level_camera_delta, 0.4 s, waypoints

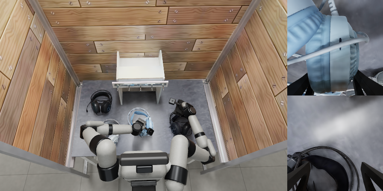R 276 1268 578, -32 92 22, 39 -8 92, 74. L -18 1284 422, -10 99 7, -47 1 -88, 52. Camera 1394, 1 88 48, 100 -2 0

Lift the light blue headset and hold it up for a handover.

R426463497523493504499 L517493522524515503459
